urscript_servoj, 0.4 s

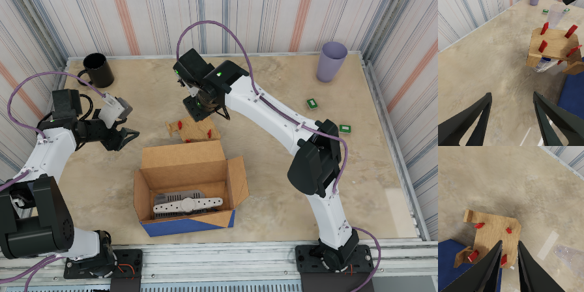R joints 47 122 123 -65 10 9, 374 39 199, 43 18 -89, 55 -83 9, 23. L joints 9 81 53 -30 42 47, 343 245 156, 49 -59 -65, -77 -64 0, 60. Camera -169 -2 936, 50 0 -87, -2 -100 -1
servoj([0.8189, 2.1301, 2.1427, -1.1374, 0.1824, 0.1535]) # right
rq_move(191) # right
servoj([0.1514, 1.4203, 0.9281, -0.5314, 0.7332, 0.8137]) # left
rq_move(87) # left

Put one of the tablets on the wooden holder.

servoj([0.7158, 2.0447, 2.0395, -1.2119, 0.0890, -0.0914]) # right
rq_move(187) # right
rq_move(86) # left
